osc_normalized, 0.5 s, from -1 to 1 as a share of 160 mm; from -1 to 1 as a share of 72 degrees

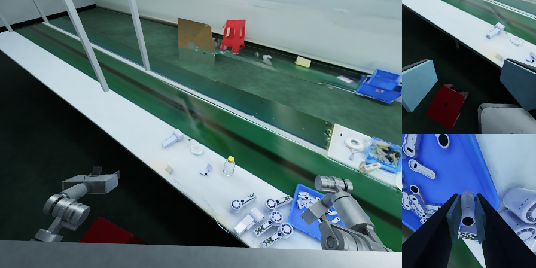R 386 -473 84, 0 1 -100, -53 85 1, 17. L 468 404 259, 72 1 -70, 4 -100 2, 82. Base. Camera 71 -1 962, 67 2 -74, 3 -100 0

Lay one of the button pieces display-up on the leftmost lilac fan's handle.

[-0.060, 0.013, 0.139, 0.002, 0.005, -0.094, 0.72, 0.000, 0.000, 0.000, 0.000, 0.000, 0.000, -1.00, 0.000, 0.000, 0.000]
